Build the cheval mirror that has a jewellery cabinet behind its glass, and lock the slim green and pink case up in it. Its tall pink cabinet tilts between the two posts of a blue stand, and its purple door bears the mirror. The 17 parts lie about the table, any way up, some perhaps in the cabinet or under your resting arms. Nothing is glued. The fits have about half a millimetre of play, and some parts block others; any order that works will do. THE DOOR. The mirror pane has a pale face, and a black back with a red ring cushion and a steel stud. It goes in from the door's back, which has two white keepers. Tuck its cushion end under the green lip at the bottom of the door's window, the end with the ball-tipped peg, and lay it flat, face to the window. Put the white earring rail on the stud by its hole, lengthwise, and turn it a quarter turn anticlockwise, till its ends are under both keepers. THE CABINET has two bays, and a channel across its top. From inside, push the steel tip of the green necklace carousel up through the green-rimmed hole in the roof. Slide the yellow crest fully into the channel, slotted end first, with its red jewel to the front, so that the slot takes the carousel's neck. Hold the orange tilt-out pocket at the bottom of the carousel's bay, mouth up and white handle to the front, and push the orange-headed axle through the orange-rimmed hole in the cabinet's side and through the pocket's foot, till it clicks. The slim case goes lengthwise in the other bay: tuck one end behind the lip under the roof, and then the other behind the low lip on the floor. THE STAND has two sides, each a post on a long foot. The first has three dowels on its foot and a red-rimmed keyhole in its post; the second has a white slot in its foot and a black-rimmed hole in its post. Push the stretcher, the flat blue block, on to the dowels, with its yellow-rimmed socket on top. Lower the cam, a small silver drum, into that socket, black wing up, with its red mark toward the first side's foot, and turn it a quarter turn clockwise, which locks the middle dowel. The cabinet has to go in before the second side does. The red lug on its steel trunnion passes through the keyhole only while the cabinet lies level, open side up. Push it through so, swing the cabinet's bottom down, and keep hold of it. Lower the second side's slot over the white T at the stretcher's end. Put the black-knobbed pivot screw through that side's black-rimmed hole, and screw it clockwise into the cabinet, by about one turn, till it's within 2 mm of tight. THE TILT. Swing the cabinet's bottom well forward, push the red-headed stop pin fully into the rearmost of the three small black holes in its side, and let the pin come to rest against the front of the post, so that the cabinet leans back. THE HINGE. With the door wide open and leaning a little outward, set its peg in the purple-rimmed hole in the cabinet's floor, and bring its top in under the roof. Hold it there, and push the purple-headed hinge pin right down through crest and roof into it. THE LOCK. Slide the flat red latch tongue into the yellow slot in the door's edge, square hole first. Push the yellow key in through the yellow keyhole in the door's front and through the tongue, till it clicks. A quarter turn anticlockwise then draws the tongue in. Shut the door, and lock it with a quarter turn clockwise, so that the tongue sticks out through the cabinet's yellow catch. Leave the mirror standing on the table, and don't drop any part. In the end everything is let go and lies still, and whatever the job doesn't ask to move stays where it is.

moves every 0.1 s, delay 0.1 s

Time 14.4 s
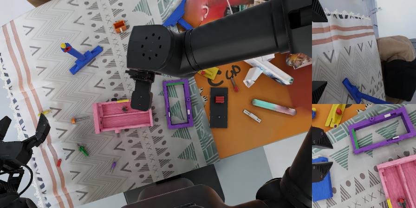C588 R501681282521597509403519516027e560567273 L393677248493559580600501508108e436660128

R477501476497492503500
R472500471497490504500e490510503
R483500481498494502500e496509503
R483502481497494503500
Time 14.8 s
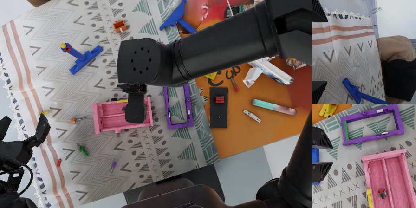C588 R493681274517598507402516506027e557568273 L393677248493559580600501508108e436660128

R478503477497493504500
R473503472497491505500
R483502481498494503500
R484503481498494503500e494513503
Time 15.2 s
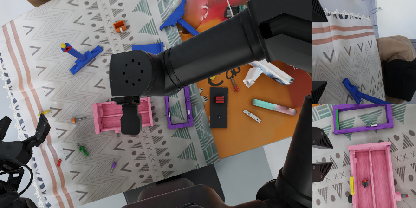C588 R486682265511599505401511497027e553571274 L393677248493559580600501508108e436660128

R478505476498493504500e492518504
R477506471497493504500
R484503480498494503500
R486504485498495503500
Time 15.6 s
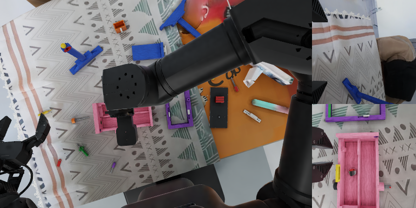C588 R478683257506600503401506488027e550576275 L393677248493559580600501508108e436660128

R486505486498496503500
R487506486499496503500e496517503
R489504489499497502500e498517503
R493504488498498502500
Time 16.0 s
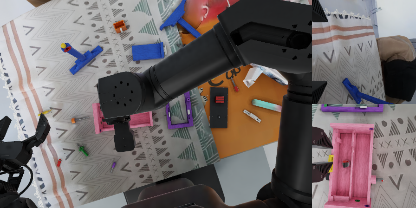C588 R474685252503600502401503483027e548579275 L393677248493559580600501508108e436660128

R493503493
R494503493499498501500
R493502493
R493502494500498502500e500513502
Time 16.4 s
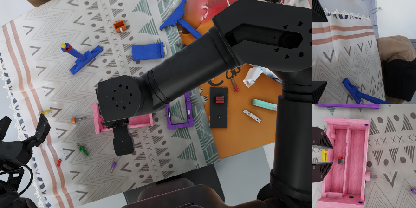C588 R472686250501600501402502482027e547582276 L393677248493559580600501508108e436660128

R493502494e501515502
R496503493
R497501497
R498500499
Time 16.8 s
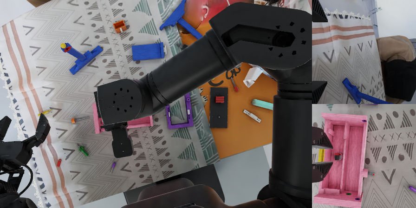C588 R471687248500600501402500480027e547586276 L393677248493559580600501508108e436660128

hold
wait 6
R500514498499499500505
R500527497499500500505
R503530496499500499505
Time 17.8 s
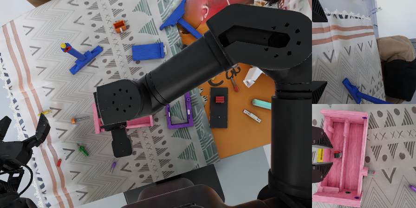C588 R470691248499600500402499480031e546589276 L393677248493559580600501508108e436660128

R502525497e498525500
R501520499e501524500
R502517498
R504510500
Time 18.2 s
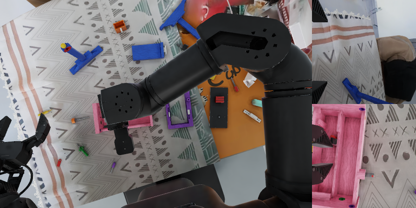C588 R470699247500600500402500479033e545595276 L393677248493559580600501508108e436660128

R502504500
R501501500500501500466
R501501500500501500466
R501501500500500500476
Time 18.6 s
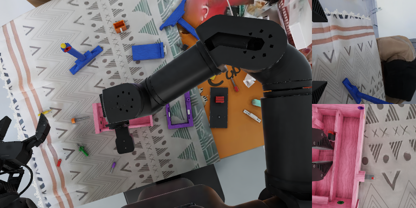C588 R470700247500600500402500480005e545596276 L393677248493559580600501508108e436660128

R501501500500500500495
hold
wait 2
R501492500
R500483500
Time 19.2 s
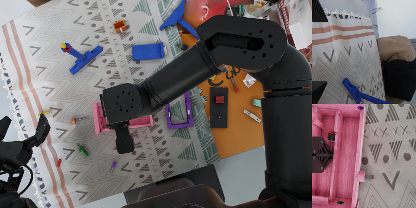C588 R471700247500600500402500479000e546596276 L393677248493559580600501508108e436660128

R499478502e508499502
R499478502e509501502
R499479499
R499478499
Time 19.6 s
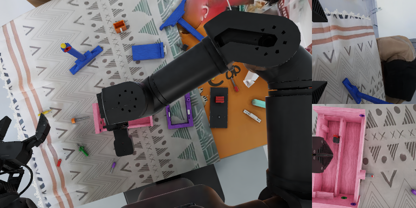C588 R471691247500600500402500479000e548595276 L393677248493559580600501508108e436660128

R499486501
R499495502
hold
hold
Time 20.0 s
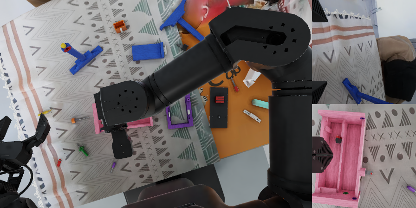C588 R470688247500600500402500479000e549593277 L393677248493559580600501508108e436660128

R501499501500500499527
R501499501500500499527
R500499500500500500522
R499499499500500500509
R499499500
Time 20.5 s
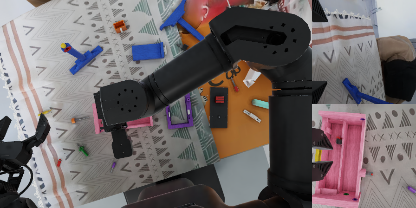C588 R470688247500600500402500480026e549593277 L393677248493559580600501508108e436660128

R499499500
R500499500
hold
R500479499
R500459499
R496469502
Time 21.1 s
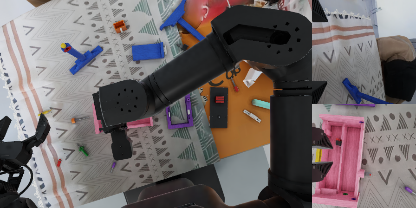C588 R471681247501600500402501480026e549591277 L393677248493559580600501508108e436660128

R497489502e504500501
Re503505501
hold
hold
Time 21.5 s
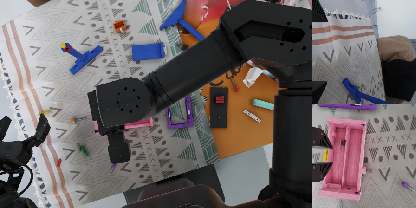C588 R470678247501600500402501479026e551589277 L393677248493559580600501508108e436660128

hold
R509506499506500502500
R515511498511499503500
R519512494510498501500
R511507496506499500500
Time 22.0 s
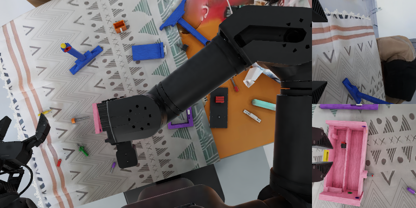C588 R475681247497599512402500480026e551589277 L393677248493559580600501508108e436660128

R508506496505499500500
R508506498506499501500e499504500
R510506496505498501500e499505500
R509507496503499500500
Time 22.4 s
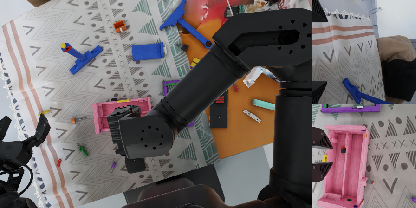C588 R477683246496598519402500478026e550589277 L393677248493559580600501508108e436660128

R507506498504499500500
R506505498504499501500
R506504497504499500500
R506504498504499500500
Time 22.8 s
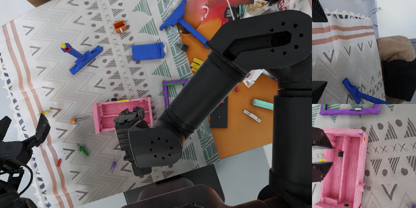C588 R480685246495597525402500478026e549590277 L393677248493559580600501508108e436660128

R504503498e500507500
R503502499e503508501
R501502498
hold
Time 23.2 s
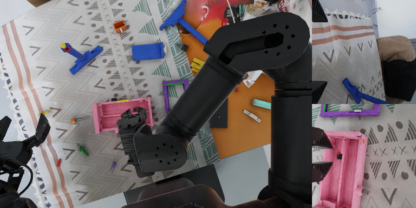C588 R481685245495596527403501477026e549592277 L393677248493559580600501508108e436660128

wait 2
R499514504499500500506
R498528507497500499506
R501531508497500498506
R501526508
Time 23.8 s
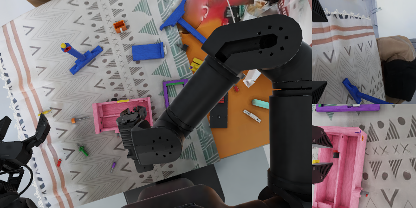C588 R480693247495597524403500477032e549595277 L393677248493559580600501508108e436660128

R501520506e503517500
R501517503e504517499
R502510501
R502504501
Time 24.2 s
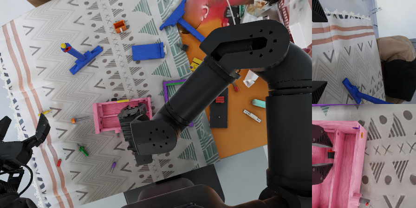C588 R480699249495597524403501477034e550600276 L393677248493559580600501508108e436660128

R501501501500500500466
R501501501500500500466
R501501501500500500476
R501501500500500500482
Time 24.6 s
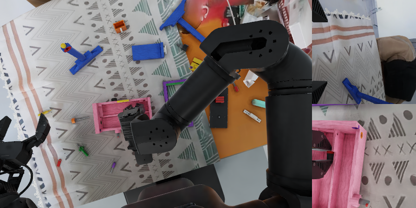C588 R480699249495597524403501477018e550600276 L393677248493559580600501508108e436660128

R501501500500500500482
R501501500500501499482
R501493500
R501485500
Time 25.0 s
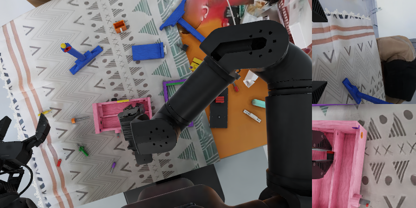C588 R480699249496597524403502478018e551599277 L393677248493559580600501508108e436660128

R499478501
R500478501
R499478500
R499478500e509495501
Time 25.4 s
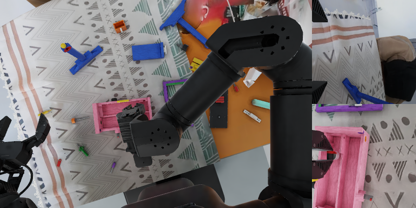C588 R480691249496597524403502478018e552596277 L393677248493559580600501508108e436660128

R499486500e507499501
R499496500
hold
hold
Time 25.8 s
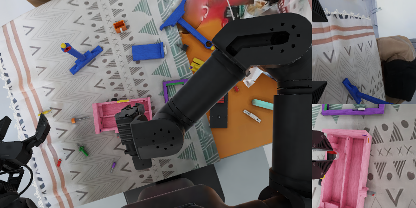C588 R480687249496597524403501478018e555594277 L393677248493559580600501508108e436660128

hold
R504491504500491500490
R508483508500483500490
R509478514500482500490
R509479514501481500490
R508482515501481501490
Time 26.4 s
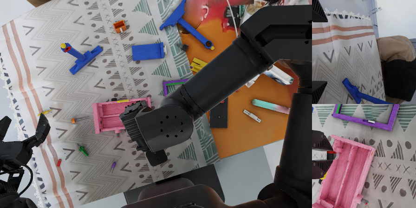C588 R484681252490597521413502451018e564587277 L393677248493559580600501508108e436660128

R508485515501482500490
R510488516501482500490
R509490515501482500490e517491497
R510492515501482499490e514494497
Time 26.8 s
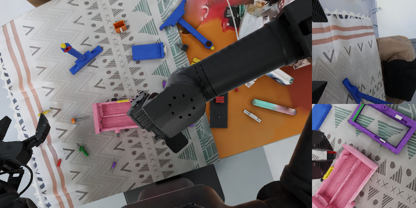C588 R488676256485597517430502429018e571581276 L393677248493559580600501508108e436660128

R508492514500482500490
R508492515501482500490
R508493515501482500490
R508494513501481500490
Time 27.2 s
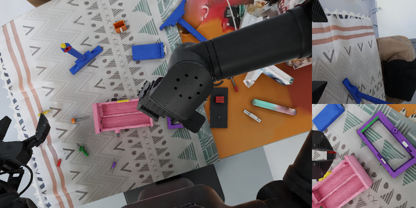C588 R492674260481597512453502412018e575578275 L393677248493559580600501508108e436660128

R509495513501481500490
R509496513500481500490
R508496513500482500490
R508497512500482500490
